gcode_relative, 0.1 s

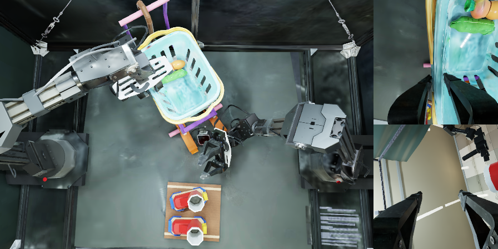R -26 -29 168, -59 68 44, -71 -18 -68, 49. L 195 117 221, 2 -5 -100, 52 -85 5, 14. Camera 3 7 866, 15 2 -99, 1 -100 -1

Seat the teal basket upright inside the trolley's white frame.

T1 G91 G1 X0.0 Y0.0 Z0.0 A0.0 B0.0 C0.0 S50.0
T2 G91 G1 X1.0 Y0.7 Z-3.0 A0.2 B-0.3 C0.1 S0.0
